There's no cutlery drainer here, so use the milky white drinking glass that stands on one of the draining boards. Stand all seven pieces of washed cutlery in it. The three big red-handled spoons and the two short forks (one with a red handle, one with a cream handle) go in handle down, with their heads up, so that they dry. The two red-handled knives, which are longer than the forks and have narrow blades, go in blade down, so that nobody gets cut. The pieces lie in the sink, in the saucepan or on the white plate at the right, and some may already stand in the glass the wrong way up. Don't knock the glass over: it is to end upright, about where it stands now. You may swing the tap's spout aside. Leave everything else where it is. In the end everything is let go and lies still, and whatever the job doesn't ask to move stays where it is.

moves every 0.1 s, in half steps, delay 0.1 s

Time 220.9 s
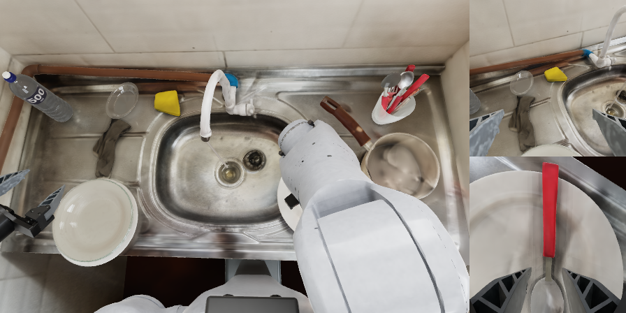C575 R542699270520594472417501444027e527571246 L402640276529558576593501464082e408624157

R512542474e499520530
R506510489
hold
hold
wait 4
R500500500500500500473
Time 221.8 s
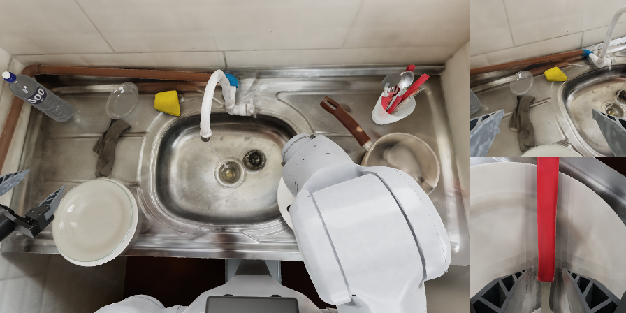C575 R544704267520593470417500444027e527574251 L402640276529558576593501464082e408624157

R500500500500500500473
R500500500500500500487
R500500500500500500488
R500500500500500500488
R500500500500500500488
R498488502
R497478504
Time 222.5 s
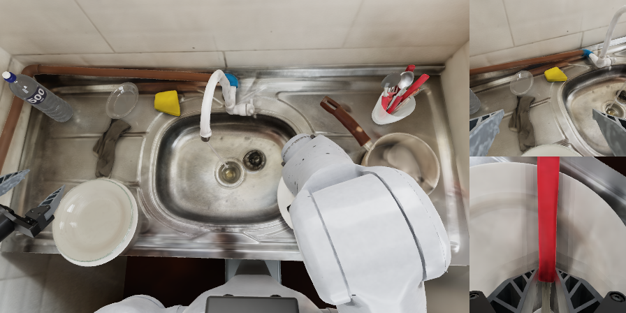C575 R544703267520593470417500444013e528573251 L402640276529558576593501464082e408624157

R495472507e546478493
R495472507e554476494
R489472506
R493470507
R495482505
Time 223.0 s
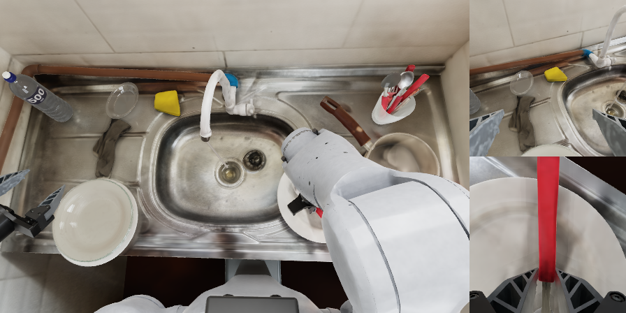C575 R543696268521593470417500444013e534570249 L402640276529558576593501464082e408624157

R495494505
hold
hold
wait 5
R507494519508502501490e508494491
R529474570532510505490e519478471
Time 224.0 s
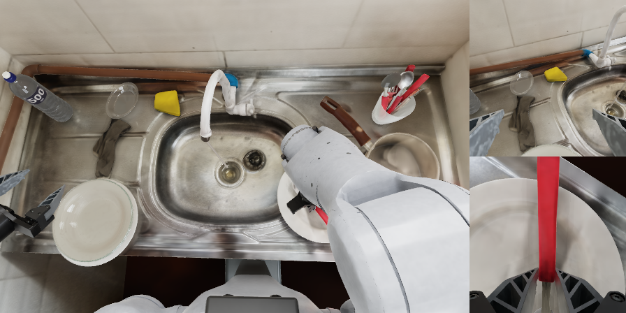C575 R543695269520594472417501444013e537567244 L402640276529558576593501464082e408624157

R562440629560520506490e534462439
R591396664580530507490e546454414
R614354670590536508490e553456395
R634328647592540509490e555466387
R635326607586538508490e550478391
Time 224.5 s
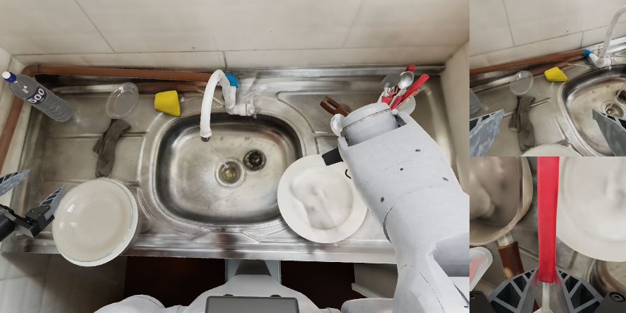C575 R567667308515592536406524477013e545560228 L402640276529558576593501464082e408624157

R616352561568532507490e541488409
R574406528541522507490e526496441
R533462507516510503490e512500476
R508494499
hold
